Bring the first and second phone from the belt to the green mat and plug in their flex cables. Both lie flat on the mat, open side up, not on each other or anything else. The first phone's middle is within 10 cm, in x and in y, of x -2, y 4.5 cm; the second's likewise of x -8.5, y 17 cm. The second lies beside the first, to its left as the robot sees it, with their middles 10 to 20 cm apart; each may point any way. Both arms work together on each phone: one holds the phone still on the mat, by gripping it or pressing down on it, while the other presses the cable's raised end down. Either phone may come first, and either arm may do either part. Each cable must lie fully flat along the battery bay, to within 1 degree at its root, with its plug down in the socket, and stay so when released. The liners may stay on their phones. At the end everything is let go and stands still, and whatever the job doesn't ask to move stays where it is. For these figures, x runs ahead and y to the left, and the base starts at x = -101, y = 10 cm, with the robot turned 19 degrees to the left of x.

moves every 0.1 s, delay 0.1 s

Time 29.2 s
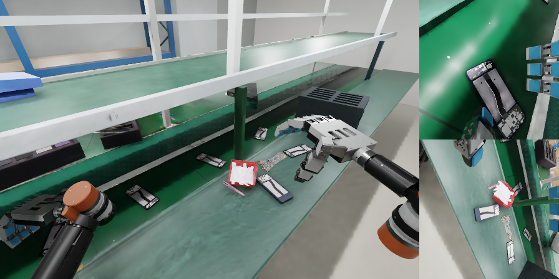C532 R566598370486598516475512404141e655599291 L361659360496598481407490465089e405628286 E500532

L502499499501498501500e492498504
L501498500502498502500
L502499500502498501500
L503499499502498501500
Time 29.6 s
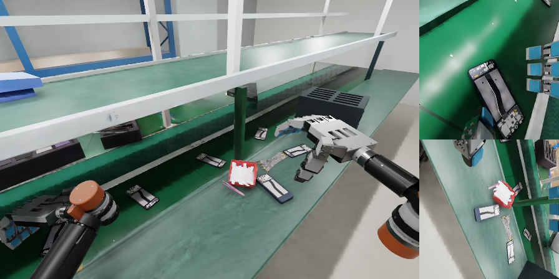C532 R566598370486598516475512404141e655599291 L362659360495598483408489462089e405627288 E500532

L502499499502498501500
L502499499502498501500
L502499499502498501500e496496505
L502499500501498501500e494496506
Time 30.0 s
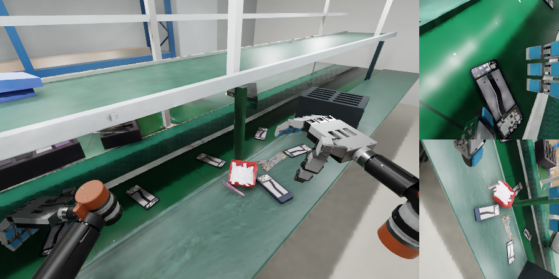C532 R566598370486598516475512404141e655599291 L363659359495599486410489459089e405626289 E500532

hold
hold
hold
hold
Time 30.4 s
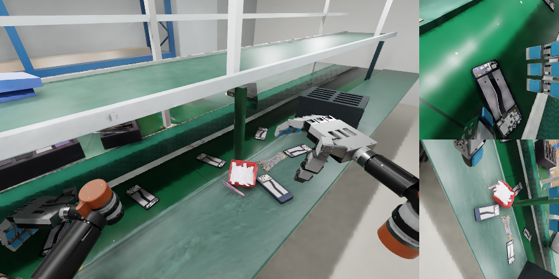C532 R566598370486598516475512404141e655599291 L364658359494599486410488458089e404625290 E500532

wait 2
L500506500e501500499
L500517501e502500499
L501518500e502500499
L501508499e500501499
hold
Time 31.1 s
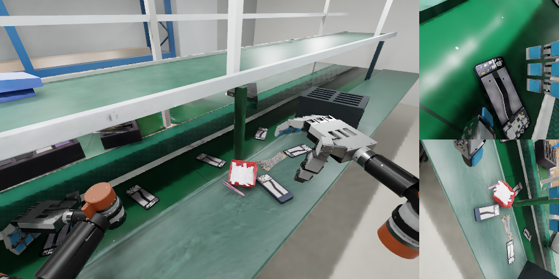C532 R566598370486598516475512404141e655599291 L364664359494599486410488458089e405625290 E500532

hold
hold
hold
L499501500501501500491
L499502500501501499491
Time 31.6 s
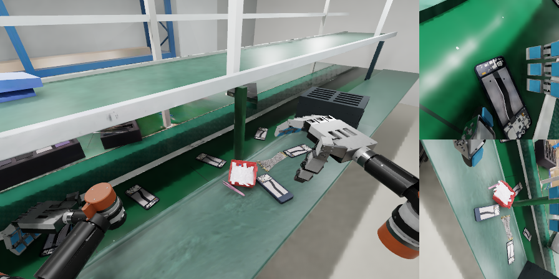C532 R566598370486598516475512404141e655599291 L364664360494599487410489459084e405625290 E500532

hold
L500501500
L500502500
L500502500
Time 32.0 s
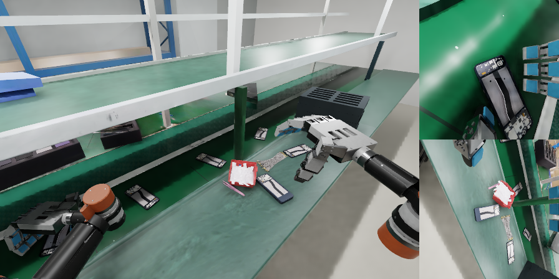C532 R566598370486598516475512404141e655599291 L364665359495599487410489459078e404626290 E500532

L500502500e493499502
Le493499503
L499500501
L500502501
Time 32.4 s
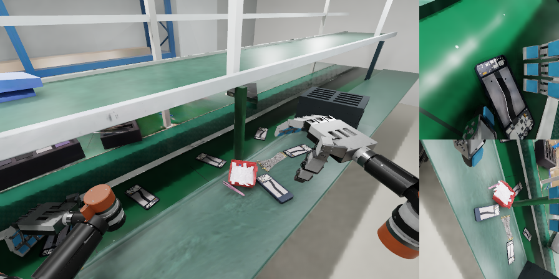C532 R566598370486598516475512404141e655599291 L364666359495599487410490459079e403625290 E500532

hold
hold
hold
L500499500
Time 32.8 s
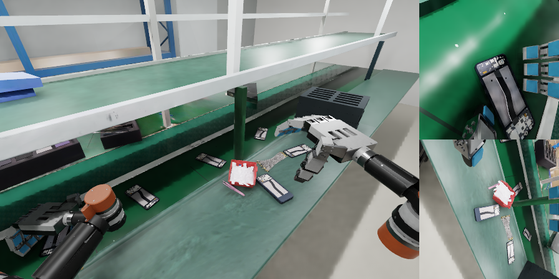C532 R566598370486598516475512404141e655599291 L364666360494599487410490459078e403625290 E500532

L500498500
hold
L499500500500500500489
L498500500500500500489
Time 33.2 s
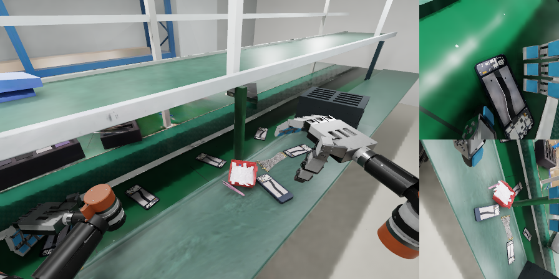C532 R566598370486598516475512404141e655599291 L363666360495599487410490459072e403625290 E500532

L498499500
L498500499
L499501499
L500502500
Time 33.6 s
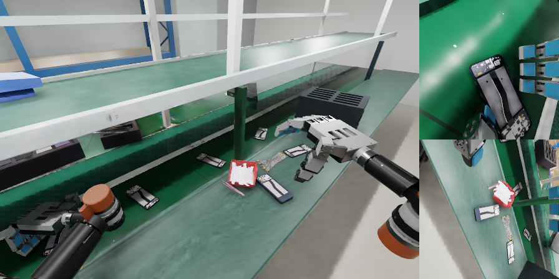C532 R566598370486598516475512404141e655599291 L363666360495599487410490459066e402626290 E500532

L500502500
hold
hold
hold
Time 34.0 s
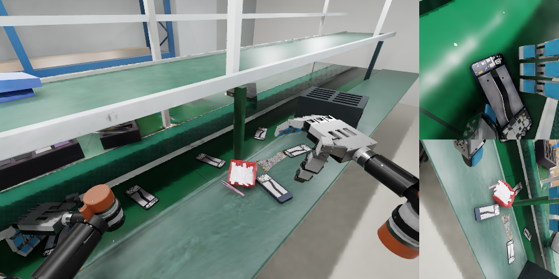C532 R566598370486598516475512404141e655599291 L363666360495599487410490459065e402626290 E500532

hold
L500501499500500500490
L500501499500500500490
L500501499499500500488
L500500499499500500490
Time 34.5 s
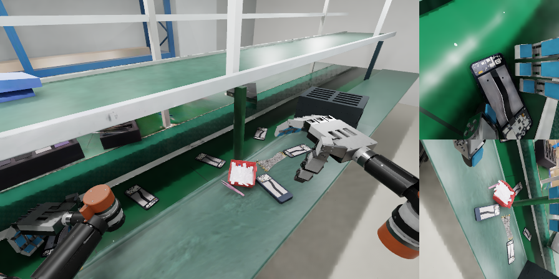C532 R565598371486598516475512404141e655599291 L363666360495599488410490459049e402626290 E500532

L499500499
hold
hold
hold
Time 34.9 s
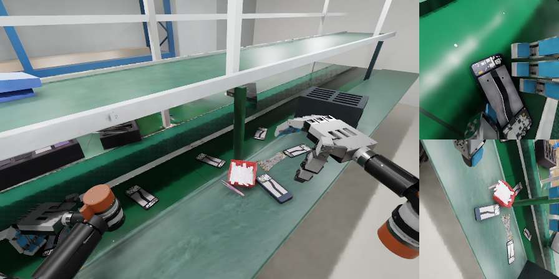C532 R566598370486598516475512404141e655599291 L363666360494599487410490459047e403625290 E500532

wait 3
L507486501e504498500
L520460501e513495501
L521457500e514495501
L511480500e506498500
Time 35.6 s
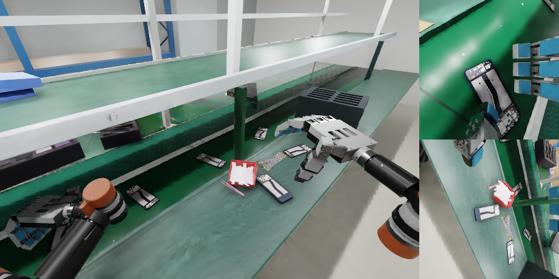C532 R566598370486598516475512404141e655599291 L369654359494599486410489459044e405624291 E500532

L502497501
hold
hold
hold
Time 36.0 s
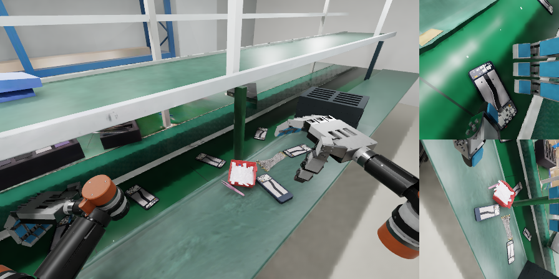C532 R566598370486598516475512404141e655599291 L369653359495599487410489459044e407623291 E500532

L500504500500499500540
L499508500500497500540
L499508499500497500526
L500507499500498500511
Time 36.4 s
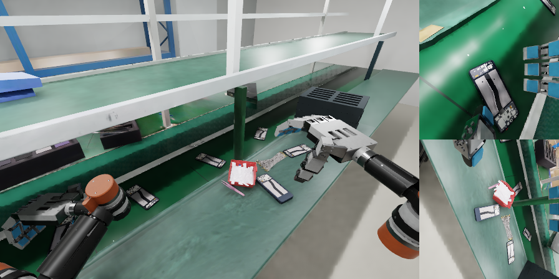C532 R566598370486598516475512404141e655599291 L369656359495599487411489456086e407622292 E500532

L500504500500498500505
L500503500e494495506
L500505500e492496506
L499504501500499501500
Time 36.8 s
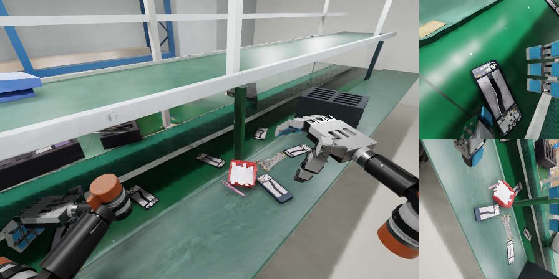C532 R565598370486598516475512404141e655599291 L369658359495599487412490454090e407621294 E500532

L499504500
L500504500
L500504500
L500503500
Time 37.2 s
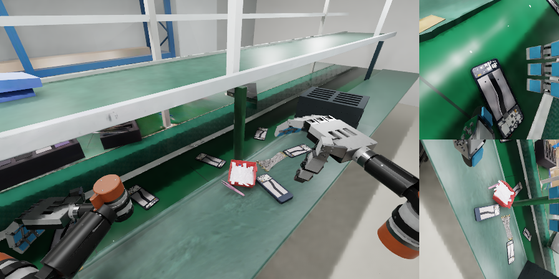C532 R565598370486598516475512404141e655599291 L369660359495599487412489453090e406619295 E500532

L500503500500499500500e497494505
L500503500e496493506
L499501501
L500502500
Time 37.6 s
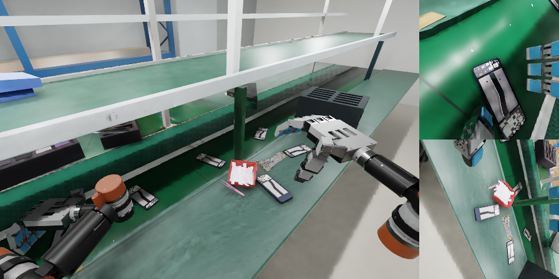C532 R565598370486598516475512404141e655599291 L369661359495599487413489452090e406618296 E500532

hold
L500501500
L500502500
L500503500e498495504
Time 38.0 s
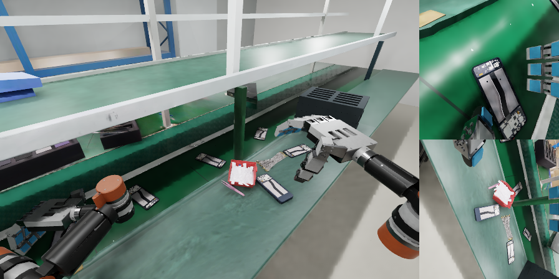C532 R565598370486598516475512404141e655599291 L369662359495599487413489452090e406618296 E500532

L500502500e498495505
L499501501
L500502500
L500502500
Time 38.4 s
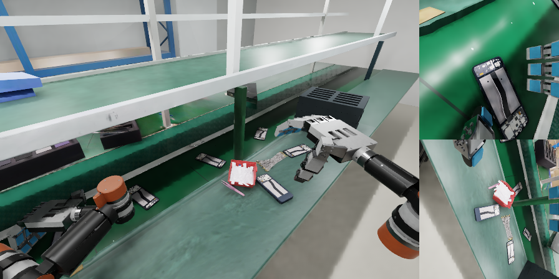C532 R565598371486598516475512404141e655599291 L369663359495599487413489452090e405617297 E500532

L500502500
L500502500
Le500495504
Le500496503
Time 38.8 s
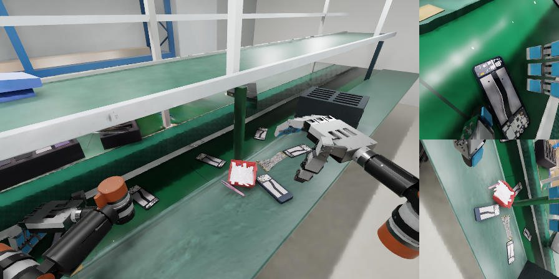C532 R565598371486598516475512404141e655599291 L369664359495599486413489452090e405617297 E500532

hold
hold
L501501500500499500490
L501501500500499500490
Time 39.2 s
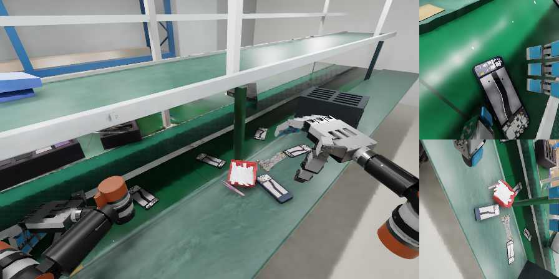C532 R565598371486598516475512404141e655599291 L369664359495599487413489452084e405617297 E500532

L501500500
L501502500
L500503499
hold
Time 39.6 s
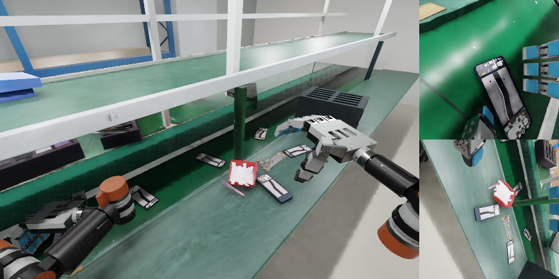C532 R565598371486598516475512404141e655599291 L369664359495599487413489452078e405616298 E500532

L500502500e501493505
L501502500e501492506
L500501501
L500502500
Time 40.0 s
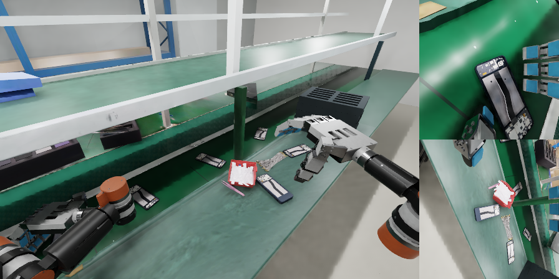C532 R565598371486598516475512404141e655599291 L369665359495599487413489452078e405615298 E500532

hold
L500502500e504494504
L500503500e504493504
hold
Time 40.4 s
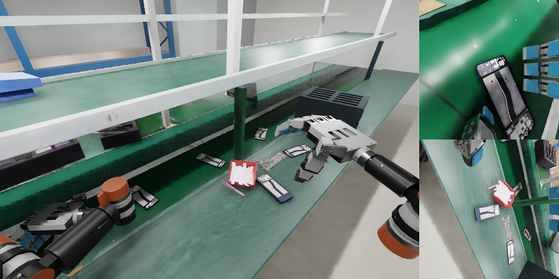C532 R565598371486598516475512404141e655599291 L369666359495599487413489452078e405615299 E500532

L500500500
hold
L501499500
hold
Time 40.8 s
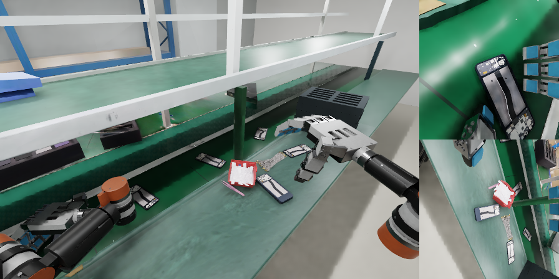C532 R565598371486598516475512404141e655599291 L369666359495599486413489452078e405614299 E500532

L500500499500500500493
L499501499500500500493
L499502500
L500502500
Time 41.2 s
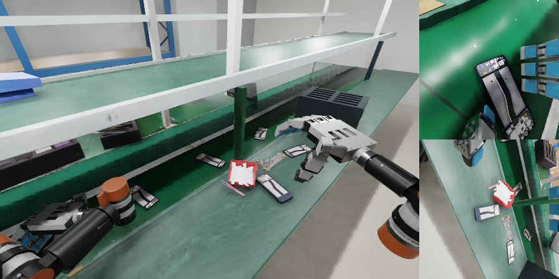C532 R565598371486598516475512404141e655599291 L369666359495599486413489452071e405615299 E500532

hold
hold
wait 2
L499501499500500500493
L499501499500500500492
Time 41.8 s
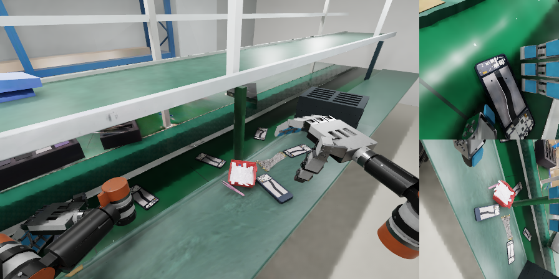C532 R566598371486598516475512404141e655599291 L369666359495599487413489452068e405615299 E500532

L499501499500500500491
L500501498500500500493
L500501498499500500491
L500501499499499500491
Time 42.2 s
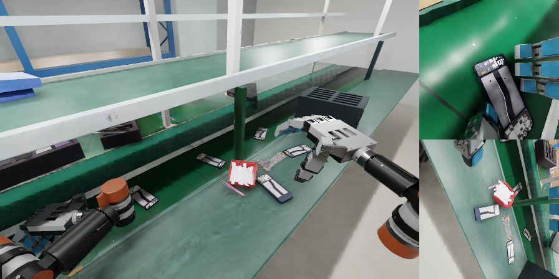C532 R566598370486598516475512404141e655599291 L369666359494599487413489452048e404615299 E500532

L501500500
hold
hold
hold
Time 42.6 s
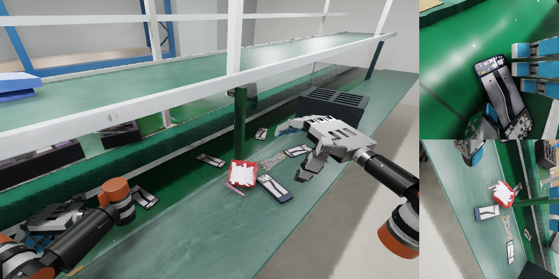C532 R565598371486598516475512404141e655599291 L369666359495599487413489452047e405614299 E500532

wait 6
L500499500500500500527
L500499500500500500527
L499500500500500500509
hold
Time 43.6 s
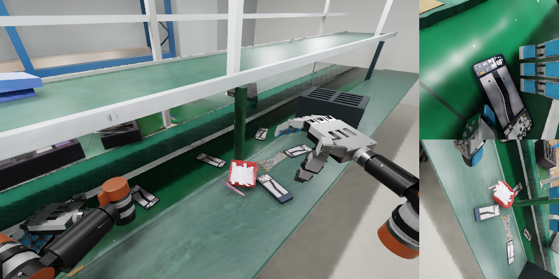C532 R565598371486598516475512404141e655599291 L369666359495599487413489452068e405614299 E500532

hold
hold
L500501500
L500502500
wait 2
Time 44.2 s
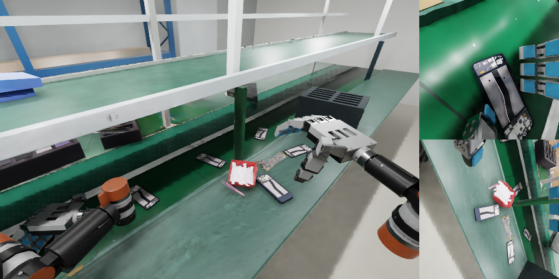C532 R566598370486598516475512404141e655599291 L369666359495599487413489452067e405614299 E500532

hold
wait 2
L500500500500500500489
L500500500500500500489
L500500500
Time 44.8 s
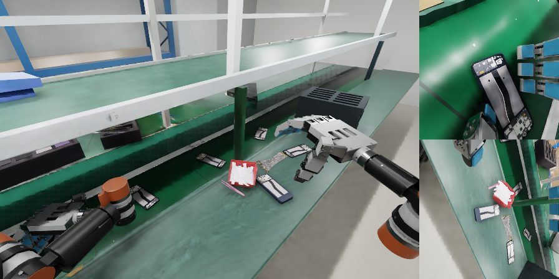C532 R565598371486598516475512404141e655599291 L369666359495599487413489452056e405614299 E500532

hold
hold
L500500500500500499490
L500500500500500499490
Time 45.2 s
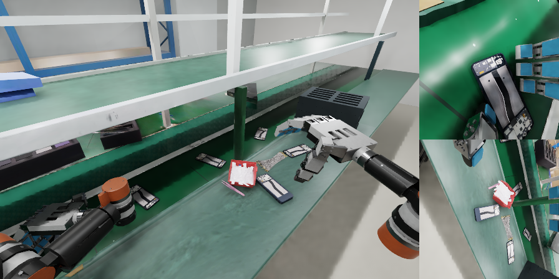C532 R565598371486598516475512404141e655599291 L369666359495599487413489452047e405614299 E500532

hold
hold
hold
hold
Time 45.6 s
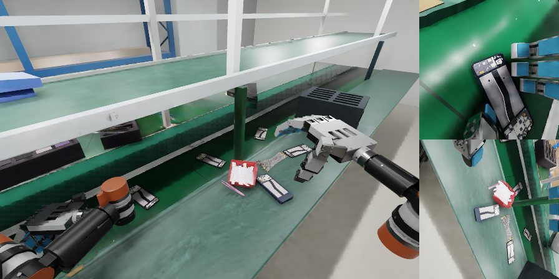C532 R565598371486598516475512404141e655599291 L369666359495599487413489452047e404614299 E500532

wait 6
L504491500e498499501
L512471501e494494505
L518460502e492489508
L515469501e494490507
L506487501e497496503
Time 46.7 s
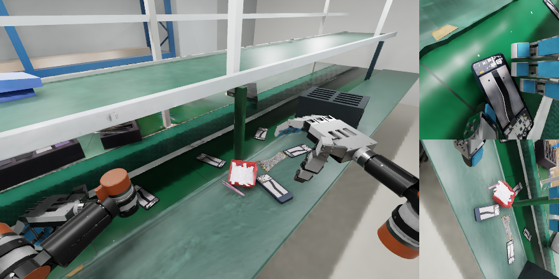C532 R566598370486598516475512404141e655599291 L375654359496599486413489451047e402612301 E500532

L501497501
hold
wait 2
L502500508500504500500e499500500
L511499527501515500500e496499501
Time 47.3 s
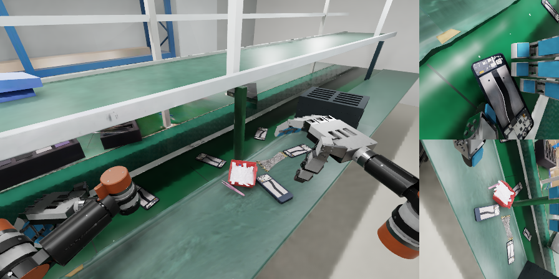C532 R565598371486598516475512404141e655599291 L376653360495599487412489454047e401611302 E500532

L523498546501526500500e493497502
L534497554500532501500e493496503
L542499551500533501500e493495503
L540501539500528500500e493496503
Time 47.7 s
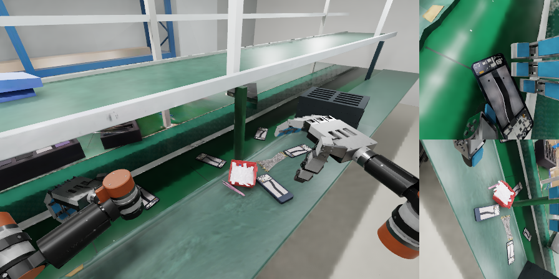C532 R565598371486598516475512404141e655599291 L391653382490599491401490498047e399610303 E500532

L526500521500517500500e495497502
L510500507500506501500e499498501
hold
hold
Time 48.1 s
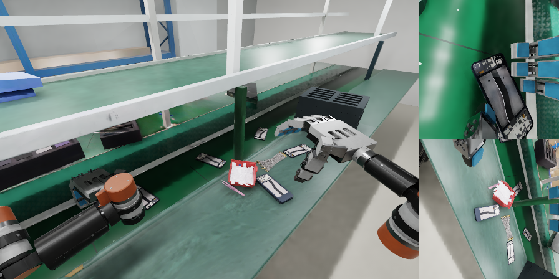C532 R565598371486598516475512404141e655599291 L397653387488599492401489513047e397609303 E500532

hold
hold
L505498504500503500500e498500500
L522495512502512500500e495501500
L545492519504523501500e490503499
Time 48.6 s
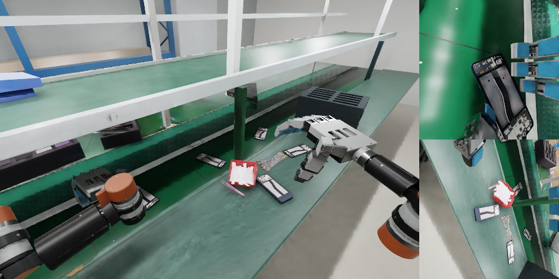C532 R565598371486598516475512404141e655599291 L402652390487599495403489521047e396609303 E500532

L566492517505533502500e487504498
L587495505504541502500e484504498
L599501485502544503500e483504498
L603509462500546503500e483503497
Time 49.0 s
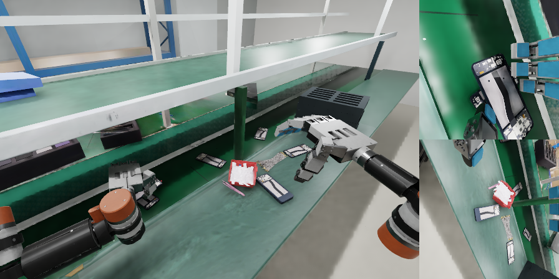C532 R565598371486598516475512404141e655599291 L439650391486599509432483572047e390611302 E500532

L598516439498546503500e482503497
L583520423497543502500e483502497
L565520419496537502500e485501498
L542517432496527502500e490501498
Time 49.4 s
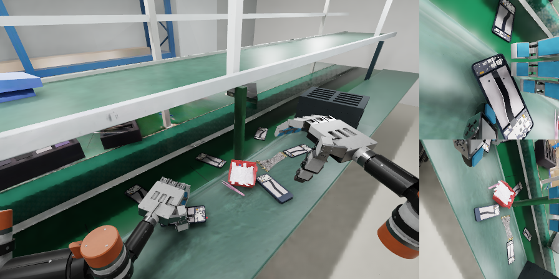C532 R565598371486598516475512404141e655599291 L476658360490599513491486599047e383612301 E500532

L522510457497516501500e494500499
L507504483498506500500e497500500
L501500498
hold
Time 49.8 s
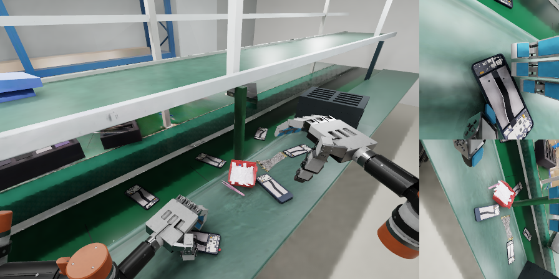C532 R565598371486598516475512404141e655599291 L482660349491599511506489599047e381612301 E500532

hold
hold
L500501500
L500502500
L500503500
